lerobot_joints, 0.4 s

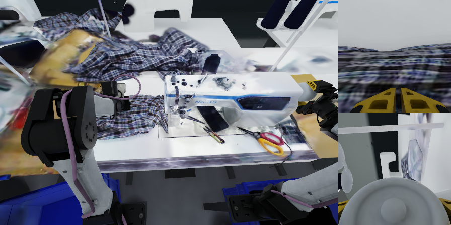R joints -52 110 56 41 -58 80, 394 -524 177, 99 11 -11, -12 1 -99, 79. L joints 5 117 61 11 4 4, 492 280 20, 70 -1 -71, -2 -100 0, 5. Camera 20 83 596, 56 -5 -82, -6 -100 3
{"right_j1.pos": -51.7, "right_j2.pos": 109.6, "right_j3.pos": 55.8, "right_j4.pos": 41.2, "right_j5.pos": -57.7, "right_j6.pos": 80.4, "right_grip.pos": 84, "left_j1.pos": 5.1, "left_j2.pos": 117.0, "left_j3.pos": 60.7, "left_j4.pos": 10.9, "left_j5.pos": 4.0, "left_j6.pos": 4.2, "left_grip.pos": 5}

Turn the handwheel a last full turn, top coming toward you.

{"right_j1.pos": -51.5, "right_j2.pos": 120.4, "right_j3.pos": 51.8, "right_j4.pos": 80.5, "right_j5.pos": -56.9, "right_j6.pos": 99.6, "right_grip.pos": 73, "left_j1.pos": 5.1, "left_j2.pos": 117.0, "left_j3.pos": 60.7, "left_j4.pos": 10.9, "left_j5.pos": 4.0, "left_j6.pos": 4.2, "left_grip.pos": 5}
